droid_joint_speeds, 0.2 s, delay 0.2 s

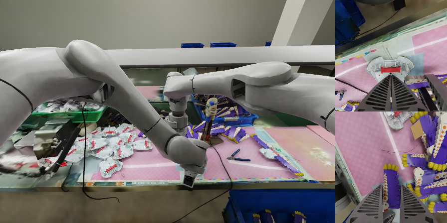R joints 40 -5 -106 -62 54 -75 46, 515 -24 47, -9 -2 -100, 91 -40 -8, 47. L joints -53 1 135 -116 35 24 -54, 475 -101 32, 56 -16 -81, 36 93 6, 0. Base. Camera 41 25 618, 84 0 -54, -1 -100 -2

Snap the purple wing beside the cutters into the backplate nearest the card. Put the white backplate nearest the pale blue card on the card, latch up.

[0.01, 0.01, 0.00, 0.00, 0.01, 0.00, -0.01, 0.98, 0.00, 0.00, 0.00, 0.00, 0.00, 0.00, 0.00, 1.00, 0.000, 0.000, 0.00]
